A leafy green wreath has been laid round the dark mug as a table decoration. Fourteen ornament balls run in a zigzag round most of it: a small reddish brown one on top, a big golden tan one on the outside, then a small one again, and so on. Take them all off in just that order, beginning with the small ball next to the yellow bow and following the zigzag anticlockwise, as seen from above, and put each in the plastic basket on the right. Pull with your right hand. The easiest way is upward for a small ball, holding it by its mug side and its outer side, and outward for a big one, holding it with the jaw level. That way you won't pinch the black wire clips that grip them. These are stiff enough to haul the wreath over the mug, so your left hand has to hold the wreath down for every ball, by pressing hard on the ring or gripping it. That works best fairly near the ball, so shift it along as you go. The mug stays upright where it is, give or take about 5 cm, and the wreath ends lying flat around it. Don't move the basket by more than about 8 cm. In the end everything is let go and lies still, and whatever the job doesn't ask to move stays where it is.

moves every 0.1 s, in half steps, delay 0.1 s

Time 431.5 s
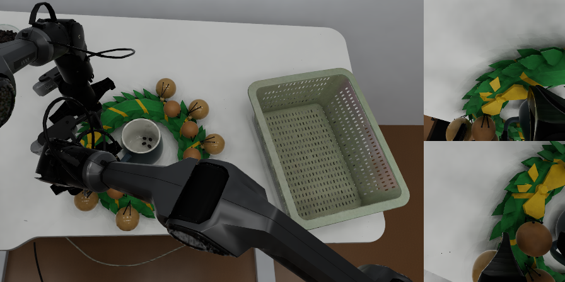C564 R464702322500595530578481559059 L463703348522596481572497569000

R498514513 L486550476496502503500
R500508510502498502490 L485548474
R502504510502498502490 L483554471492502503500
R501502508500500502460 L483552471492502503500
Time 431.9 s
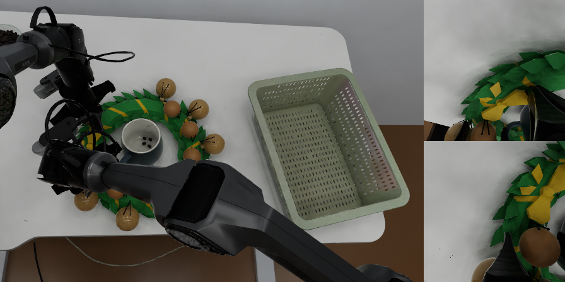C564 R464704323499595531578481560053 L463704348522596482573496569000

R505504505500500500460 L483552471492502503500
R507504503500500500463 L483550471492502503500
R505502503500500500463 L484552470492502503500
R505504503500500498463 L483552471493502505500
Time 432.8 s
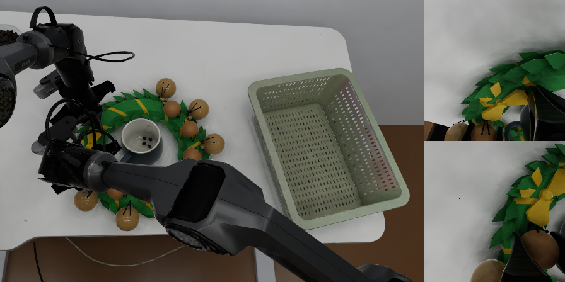C564 R464703324499595531577481561037 L463704348522596482573496569000

R543384500494512499490 L484550470492502503500
R594394493485524497490 L485544474494502503500
R632412488481532495490 L488536478494502503500
R663436489481536495490 L491530481496502503500
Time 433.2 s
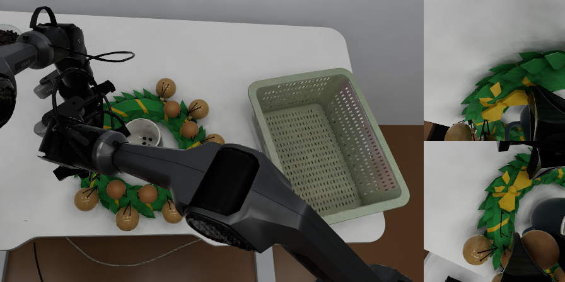C564 R472686324501596528581483556037 L463704348522596482573496569000

R671452489483538495490 L491524485
R673468489485538497490 L491524483
R669476490487536498490 L491524483
R669484490490536500490 L491526483
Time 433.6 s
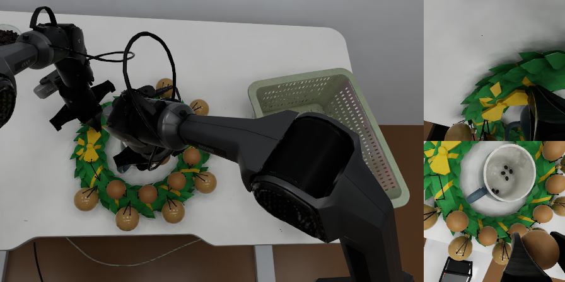C564 R502678322512598517590483540037 L463704348522596482573496569000

R669488490491536497490 L491526483
R669494492491534497490 L491524483
R669498492491532497490 L491524483
R669502492491532496490 L491526483
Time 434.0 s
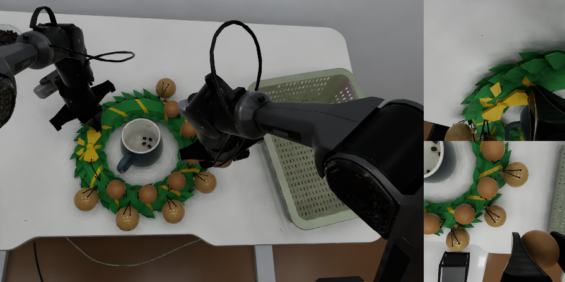C564 R531677321517598509596482521037 L463704348522596482573496569000

R669506492493530495490 L491526483
R669514492493528493490 L491524483
R672518493494528491490 L491524483
R672528495494526489490 L491526483
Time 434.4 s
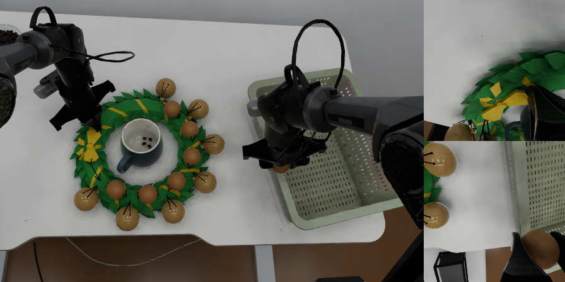C564 R560679320521598500598479503037 L463704348522596482573496569000

R672534493494526489490 L491526483
R661556491492524487490 L491524483
R654578486489524486490 L491524483
R621600486489520486490 L491526483
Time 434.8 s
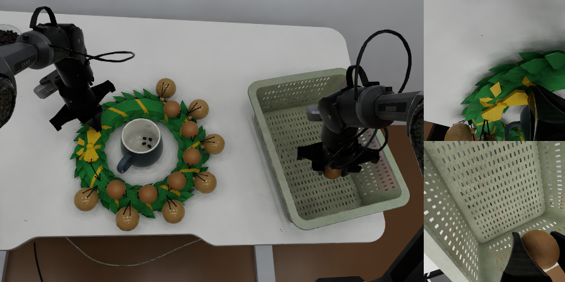C564 R588685319526596493596473489037 L463704348522596482573496569000

R594610493492516489490 L491526483
R558596506497510492490 L491526483
R535578512501504496490 L491526483
R516544511 L491524483
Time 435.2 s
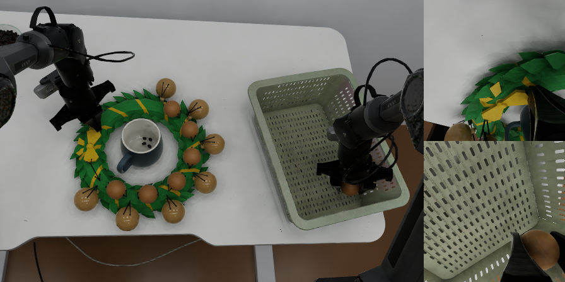C564 R602702316531594485593467483037 L463704348522596482573496569000

R508520511 L491524483
R505506507 L491526483
R503502506 L491526483
R503502504 L491524483
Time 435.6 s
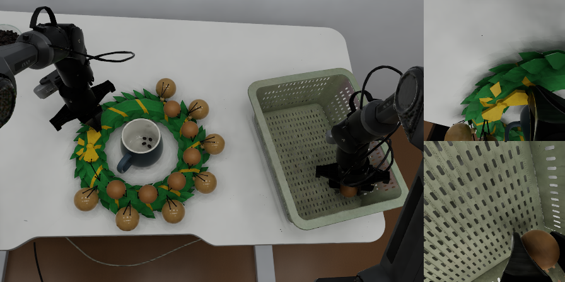C564 R603706317531594487593467483037 L463704348522596482573496569000

R503502504 L491524483
R503502504 L491526483
L491526483
L491524483
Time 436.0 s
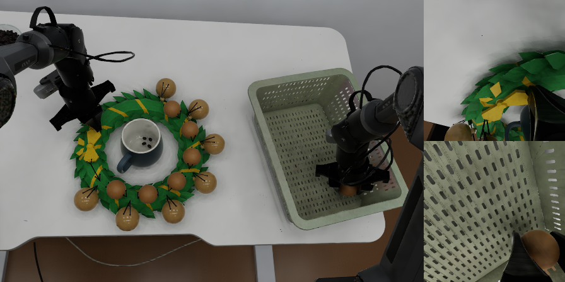C564 R604706317531594487593467482037 L463704348522596482573496569000

L491524483
L491526483
L491524485
L493522485
L493522485
L493522485
L493522485
L493522485
L493522485
L493522485
L491522485
L493522485
R500498500500500500514 L493522485
R500496500500500500513 L493522485
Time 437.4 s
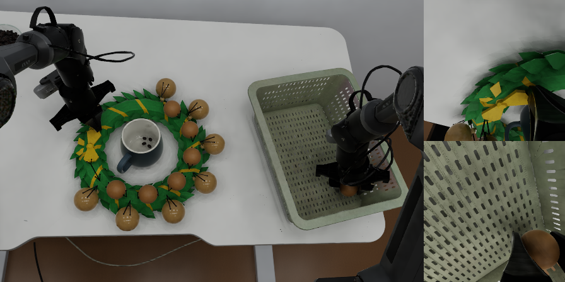C564 R604706317531594487593467482038 L463704348522596482573496569000

R481464497501502504511 L493522485
R465434496501502506500 L493522485
R428400493505504515500 L493522485
R398382486508506521500 L493522485
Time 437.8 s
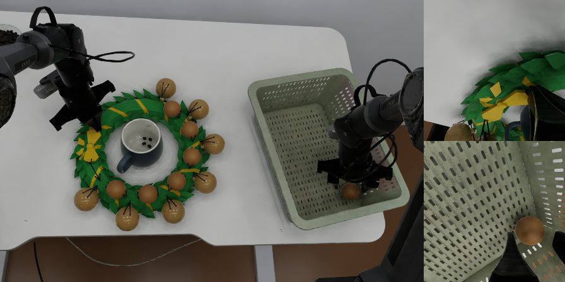C564 R602700318530595487593468480049 L463704348522596482573496569000

R369392481509510525506 L493522485
R352408478509514525506 L493522485
R335434475506516523507 L493522485
R329450474506516519500 L493522485
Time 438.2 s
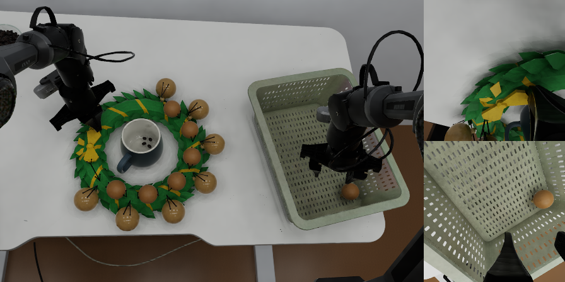C564 R582683317519598491594480473055 L463704348522596482573496569000

R325468475505520517506 L493522485
R323478479507522515500 L493522485
R321486486509522515506 L493522485
R319492488509522515500 L493522485
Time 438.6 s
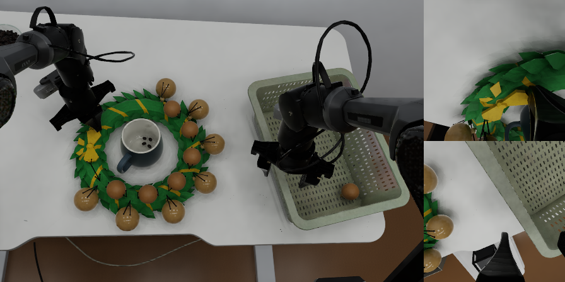C564 R554678314511599492593487465062 L463704348522596482573496569000

R321504486505524515505 L493522485
R324512481502524514500 L493522485
R326518481502524514500 L493522485
R326520481502522512500 L493522485
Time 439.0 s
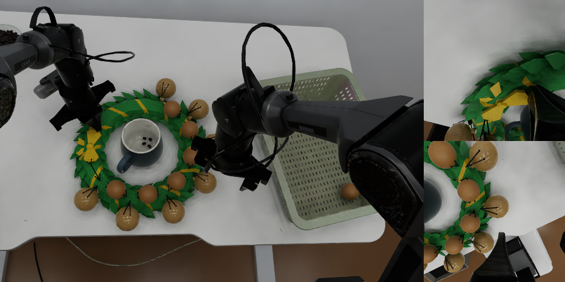C564 R526679312503600496589495454068 L463704348522596482573496569000

R326522481502522512500 L493522485
R326524481502522512500 L493522485
R326526481500520512500 L493522485
R328526480500520512500 L493522485
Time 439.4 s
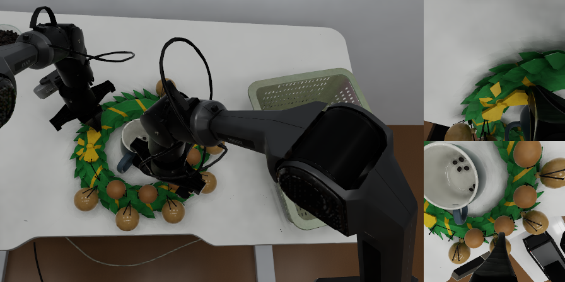C564 R498684311498600499583501444068 L463704348522596482573496569000

R340526480500516510500 L493522485
R350524480499514508500 L493522485
R379518481499510506500 L493522485
R403514483499506504500 L493522485
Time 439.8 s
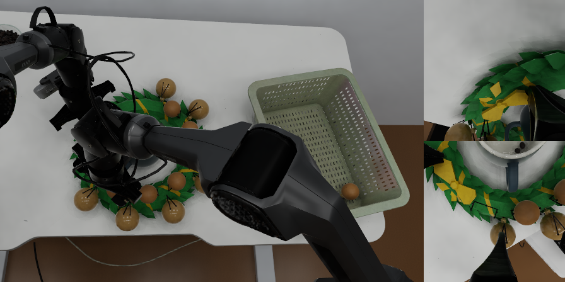C564 R472689309492600500578506437068 L463704348522596482573496569000

R447506487 L493522485
R474502490 L493522485
R491498494 L493522485
R493496495 L491522485
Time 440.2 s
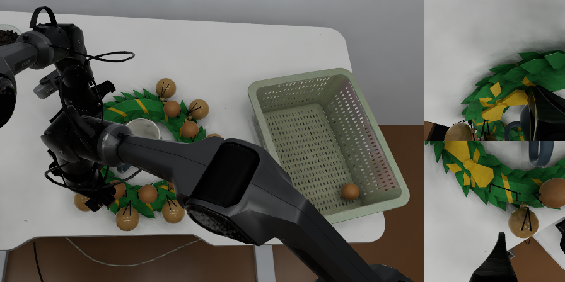C564 R463691308492600500576506435068 L463704348522596482573496569000

R493496495 L493522485
R495496495 L493522485
R495496495 L493522485
R495498495 L493522485
R495498497 L493522485
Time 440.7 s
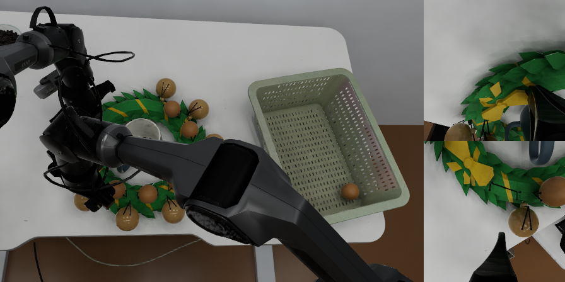C564 R463691308492600500576506436068 L463704348522596482573496569000

L493522485
L493522485
L493522485
L493522485
R498520500 L493522485
R498542500 L493522485
R496564499 L493522485
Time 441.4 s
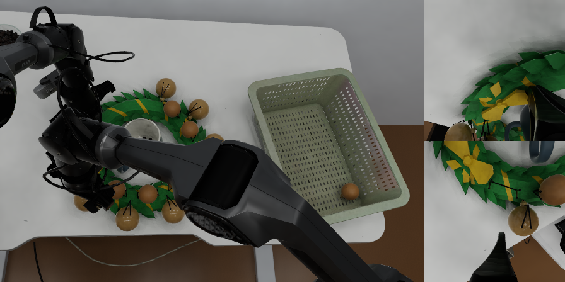C564 R463692307492600499576506436068 L463704348522596482573496569000

R494580499 L493522485
R494572499 L491528483
R492556501 L488532480
R492536501 L488538478494502503500
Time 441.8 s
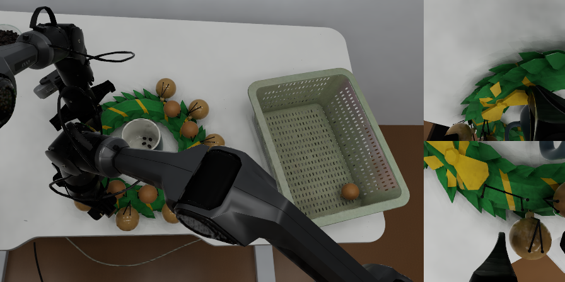C564 R463703307493600499576505436068 L463704348522596482573496569000

R492524501 L488540480494502503500
R496514501500500502491 L486544478494502503500
R496508501500500502491 L485548474492502503500
R498506500500500502460 L485548474492502503500
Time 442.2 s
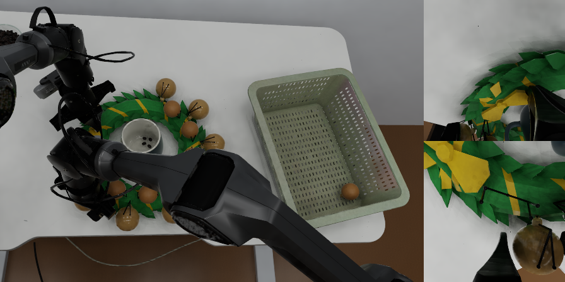C564 R462707307492600499576505436062 L463704348522596483573496569000

R500506498500500500460 L486546476494502503500
R500506498498500500460 L486546476494502503500
R500504498498500500460 L486546476494502503500
R500504498500500500460 L486548476494502503500
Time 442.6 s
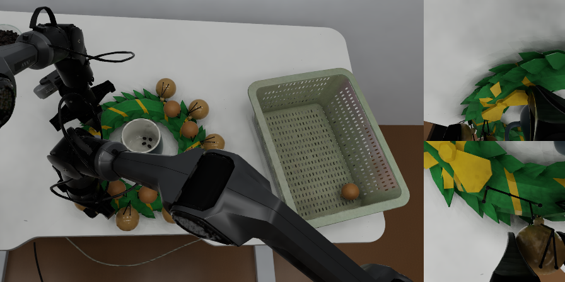C564 R462707307492600500576506436048 L463704348522596483573495569000

R494498491 L486546476494502503500
R487492484 L486546476492502503500
R476482470 L486546476492502503500
R464470456 L486546476494502503500
R465454451498498500490 L485548474492502503500
R466436445 L486548476492502503500
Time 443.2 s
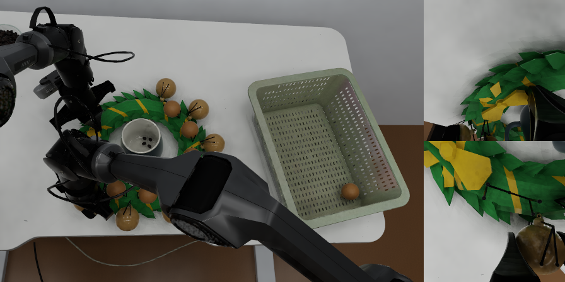C564 R460706306493600501576505435048 L463704348523596483573495569000

R499412460494492501490 L488538480494502503500
R536392483494490499490 L489532482
R590398502496480503490 L491526483496502501500
R632410511497472507490 L494520487
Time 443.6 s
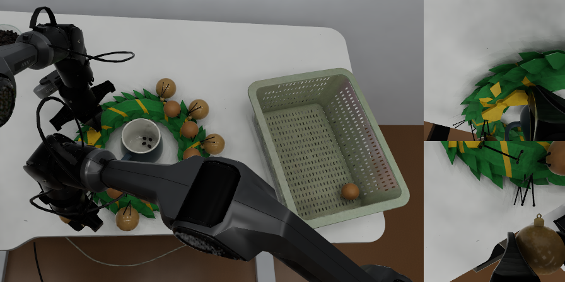C564 R460693298492600497580504440048 L463704348523596483573495569000

R660434520500466510490 L493522485
R665446525503462516490 L491522485
R667458525503462518490 L491522485
R669464522503462518490 L491522485
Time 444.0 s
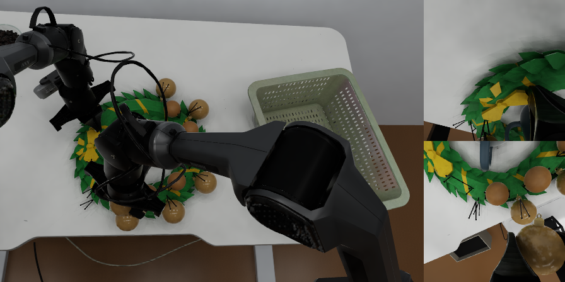C564 R486682300489599493589506455048 L463704348523596483573495569000

R669470522505462517490 L493522485
R671474522505462517490 L491522485
R672482520507464515490 L491522485
R672486520507466515490 L491522485
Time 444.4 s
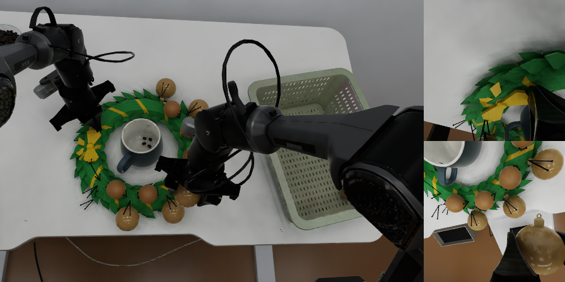C564 R514677303481598490595515473048 L463704348523596483573495569000

R674492517507466515490 L493522485
R674496517505466515490 L491522485
R673504513505466515490 L491522485
R674510507502464514490 L491522485
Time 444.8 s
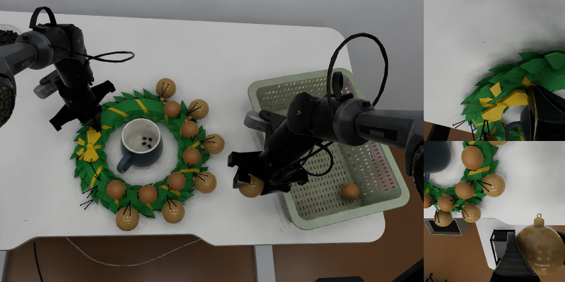C564 R543677308475596490596524490048 L463704348523596483573495569000

R661522503502464514490 L491522485
R650536499500464512490 L491522485
R615560496501466508490 L493522485
R585578497503468504490 L493522485
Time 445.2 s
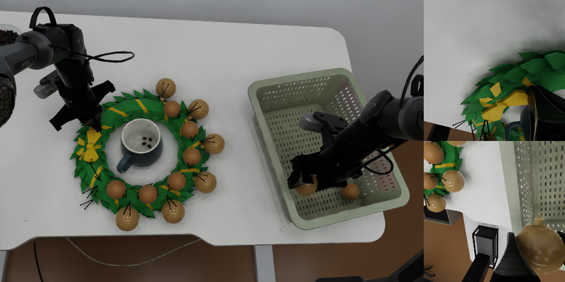C564 R569681310469594487595532505048 L463704348523596483573495569000

R547600491502476500490 L493522485
R525614493502482498490 L491522485
R513600496502490498490 L493522485
R508580499 L493522485
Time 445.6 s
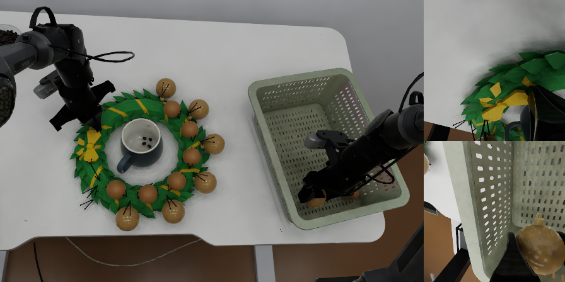C564 R577697308470594482593533518048 L463704348523596483573495569000

R504544501 L491522485
R503520504 L491522485
R501506504 L491522485
R500502502 L491522485
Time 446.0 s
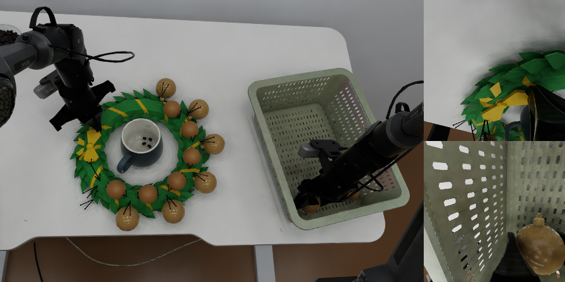C564 R577705308471594483593532519048 L463704348523596483573495569000

L491522485
L493522485
L491522485
L491522485
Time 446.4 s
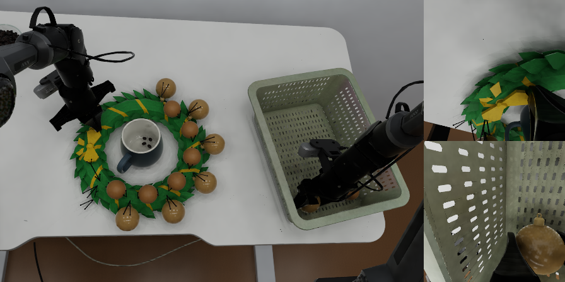C564 R577705308471594483593532519048 L463704348523596483573495569000

L491522485
L491522485
L493522485
L491522485
L491522485
R500498498500500500514 L491522485
R502496500500500500512 L491522485
R503460504502498500510 L493522485
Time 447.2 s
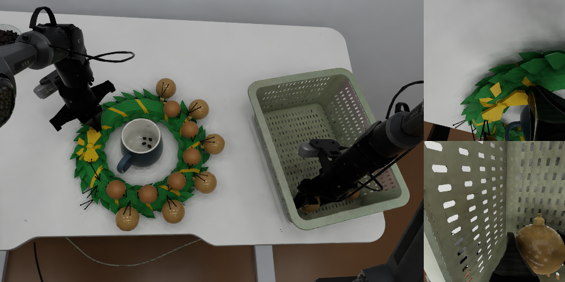C564 R577705308471594483593532519053 L463704348523596483573495569000

R506424509 L493522485
R498390511504496501500 L491522485
R491374506506492501500 L491522485
R453390500508486499500 L493522485
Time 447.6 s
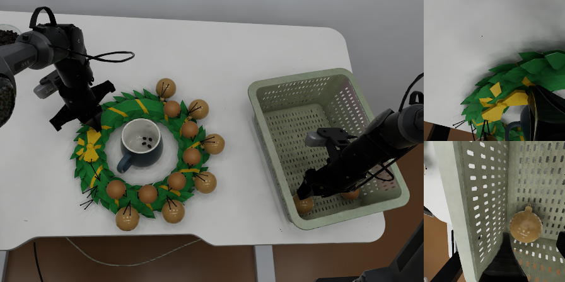C564 R578694311471595486592532521058 L463704348523596483573495569000

R420410494509480496500 L491522485
R372442489511474492500 L491522485
R343460488512472490500 L493522485
R329478488512472488500 L491522485
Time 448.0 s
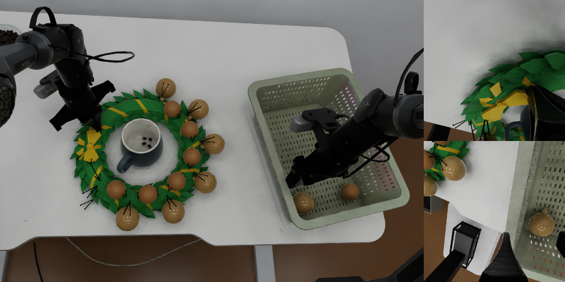C564 R563680312474596490590528534058 L463704348523596483573495569000

R326490493514474485500 L491522485
R327498499516474485500 L493522485
R325502507518474485500 L493522485
R326510505515472483500 L491522485
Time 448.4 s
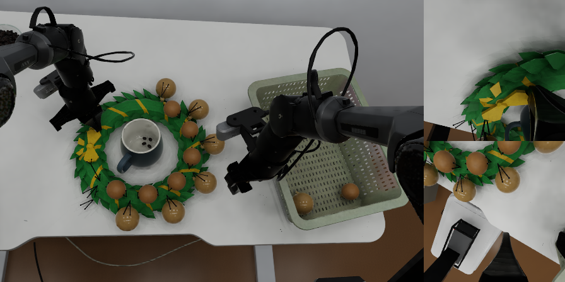C564 R535679310484598491584518551058 L463704348523596483573495569000

R326514505515470483500 L491522485
R328520503513470483500 L491522485
R331522498511470484500 L491522485
R343522498508476486500 L493522485
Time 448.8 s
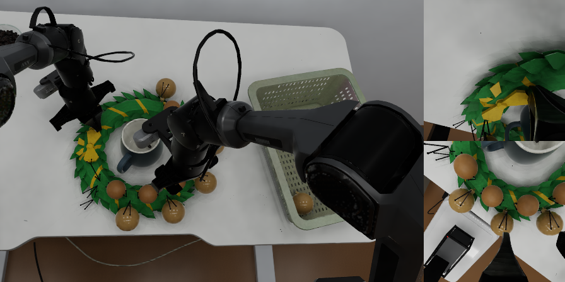C564 R505683312493600497574507567058 L463704348523596483573495569000

R353522498506482489500 L491522485
R384516499504488491500 L491522485
R408512498503494493500 L493522485
R451504499503498495500 L493522485
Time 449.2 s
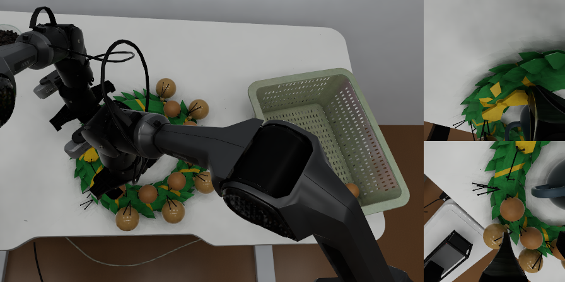C564 R481688312498600499566502575058 L463704348523596483573495569000

R480498500 L491522485
R496496501 L491522485
R498494502 L491522485
R498494502 L493522485
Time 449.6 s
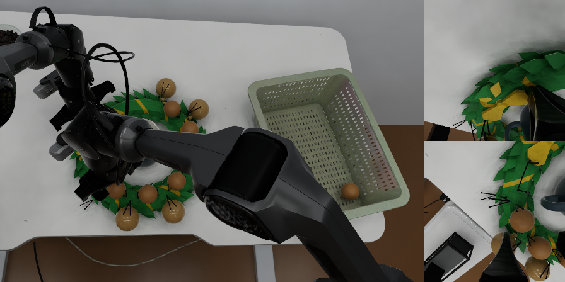C564 R477689311499600500566501575058 L463704348523596483573495569000

R498494500 L493522485
R498496498 L491522485
L491522485
L491522485
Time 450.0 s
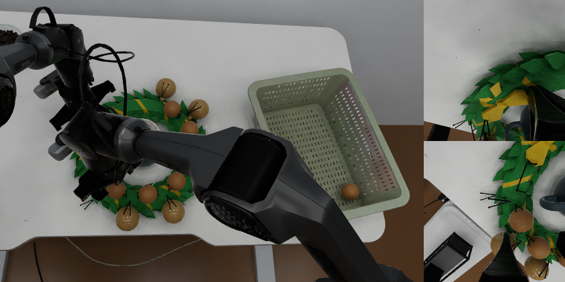C564 R477688311500600500566500575058 L463704348523596483573495569000

L493522485
L493522485
L491522485
L491522485
R498520502 L493522485
R497540505 L491522485
R495562505 L493522485
R495578507 L493522485
R495570507 L491528483
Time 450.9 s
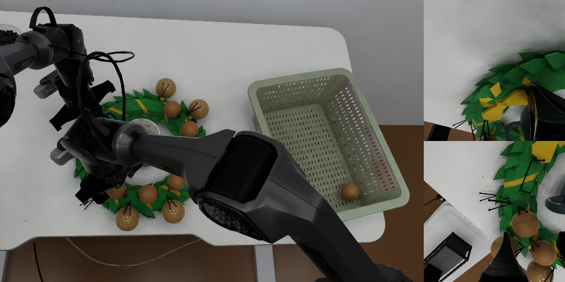C564 R477694311501600500566499575058 L463704348523596483573495568000

R497556509 L488532480
R497536509 L488536478494502503500
R497526509 L488540478494502503500
R497516509500500502491 L486544478494502503500
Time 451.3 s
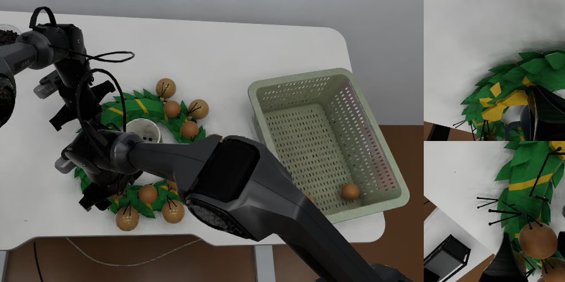C564 R477702311501600500565499576058 L463704348523596483573495568000

R497510509500500502491 L486548476493502505500
R499506508500500502460 L486548476493502505500
R501506506500502502460 L486546476493502505500
R501506506500502502463 L485548474492502503500
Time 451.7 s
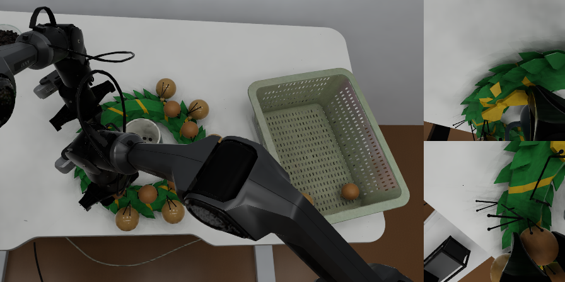C564 R476703311501600500565499576038 L463704348523596483573495568000

R501506504500500502463 L485548472492502503500
R500506502500500502463 L485548472492502503500
R496492503 L485548474492502503500
R495478505 L486546476493502505500
R496454503 L486546476493502505500
R498432502 L486548476492502503500
R519402505500504498490 L485548474492502503500
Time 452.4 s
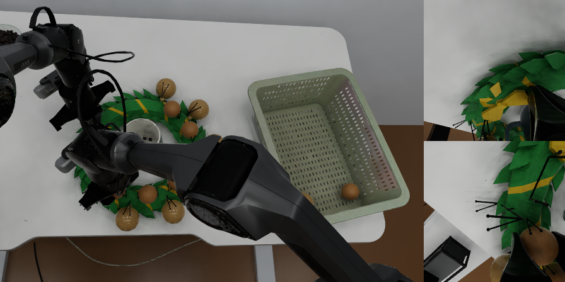C564 R476703311501600500565499576038 L463704348523596483573495568000

R538378507502508498490 L485548472492502503500
R592382512501516492490 L488540476492502503500
R636402512499522486490 L491532481494502503500
R670428516499528482490 L491526485496500503500
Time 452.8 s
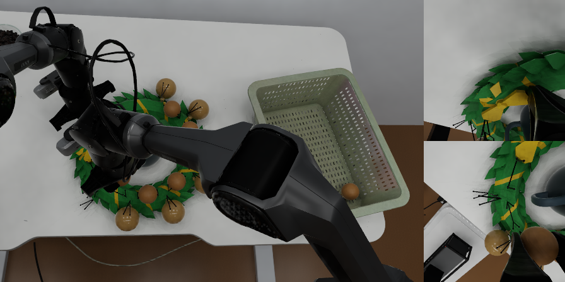C564 R483686313500600501569499572038 L463704348523596483573495568000

R680446520501528484490 L494520487496500501500
R685462522501528486490 L494522487
R683474524504526487490 L491522485
R680484527504526489490 L497506492
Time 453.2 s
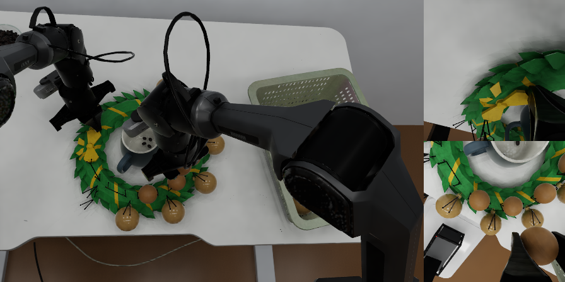C564 R512677317509600499579493560038 L463704348523596483573495568000

R679490525504524489490 L500490498
R679498525504522489490 L499472494498496502500
R679504523506520489490 L501456492500494502500
R677512523506520489490 L501452473506470501500
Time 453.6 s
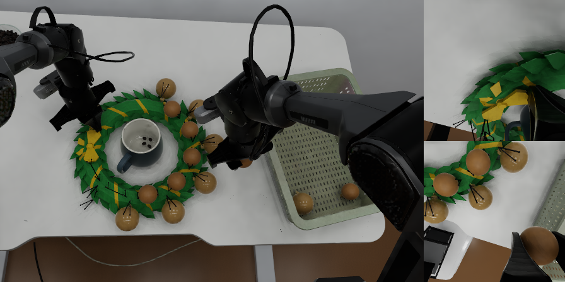C564 R541677321515599499588487547038 L463704348523596482572496569000

R677518523506520489490 L505450460510450500500
R675528523506520487490 L507458448512428498500
R673536522506518487490 L512462445513416494500
R666558519505516485490 L515464434510410490500
